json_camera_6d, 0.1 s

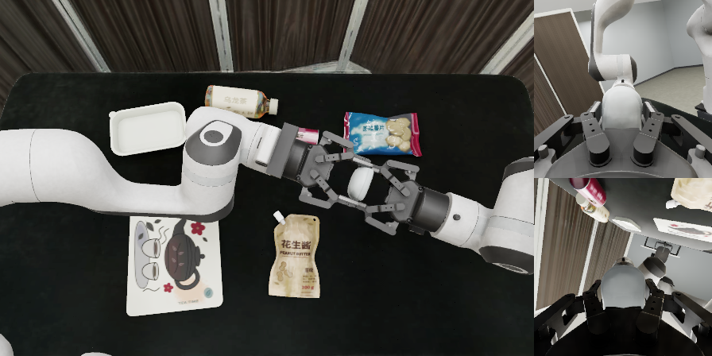R 176 13 708, -93 -35 14, -36 93 -4, 59. L 167 9 676, 93 35 -13, -36 93 -3, 63. Camera 857, 0 -37 -93
{"right": {"position": [0.176, 0.013, 0.708], "rotation": [0.116, 0.083, 0.990, -0.359, 0.933, -0.036], "gripper": 0.059}, "left": {"position": [0.167, 0.009, 0.676], "rotation": [-0.114, -0.076, -0.991, -0.356, 0.934, -0.031], "gripper": 0.063}}

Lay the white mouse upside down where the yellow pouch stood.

{"right": {"position": [0.177, 0.013, 0.707], "rotation": [0.113, 0.082, 0.990, -0.360, 0.932, -0.036], "gripper": 0.019}, "left": {"position": [0.165, 0.008, 0.677], "rotation": [-0.112, -0.076, -0.991, -0.351, 0.936, -0.032], "gripper": 0.078}}
